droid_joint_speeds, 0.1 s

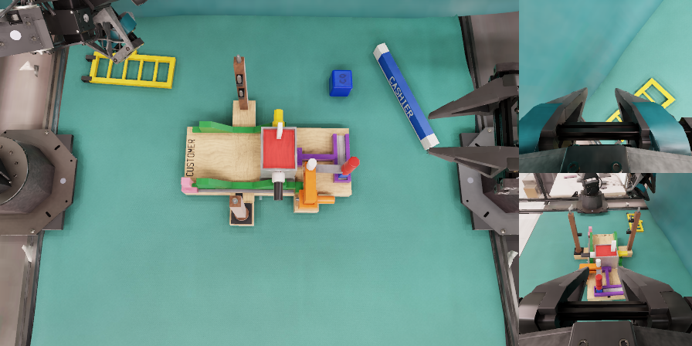R joints -6 -63 65 2 20 -2, 16 -215 248, 8 93 -37, 100 -8 1, 36. L joints 33 -20 46 52 39 -33, 270 246 167, 70 -16 -69, -63 -59 -51, 37. Camera -130 10 673, 22 0 -98, 0 -100 0

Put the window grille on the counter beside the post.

[0.00, 0.00, 0.00, 0.00, 0.00, 0.00, 0.42, 0.07, 0.03, -0.04, -0.21, 0.11, -0.18, 0.40]
